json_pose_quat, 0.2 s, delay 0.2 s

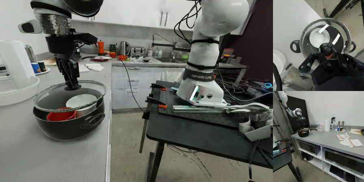R 493 240 179, -5 -2 -100, -90 43 3, 46. Camera 178 559 360, 17 -88 -45, -97 -23 7
{"arm": {"position": [0.493, 0.240, 0.179], "rotation": [0.023, 0.532, -0.847, -0.005], "gripper": 0.046}}

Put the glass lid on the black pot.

{"arm": {"position": [0.495, 0.248, 0.187], "rotation": [0.000, 0.529, -0.849, -0.001], "gripper": 0.006}}
